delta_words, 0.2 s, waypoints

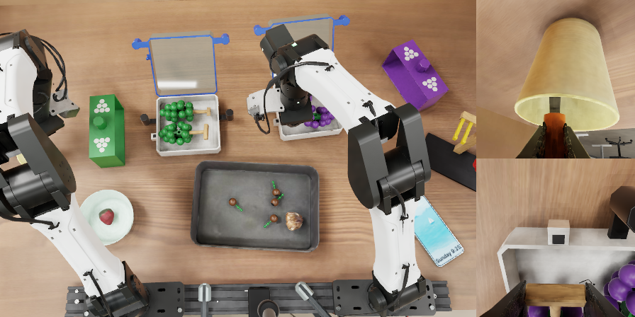R 116 846 369, 8 100 0, -12 1 99, 36. L -442 794 288, -40 84 -36, 78 10 -62, 15. Camera 902, -1 95 30, 100 1 0

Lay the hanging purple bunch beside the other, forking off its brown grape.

R right 1 down 4 near 2 tipnear 1 open 24 L left 6 down 3 away 8 tipright 1 close 15
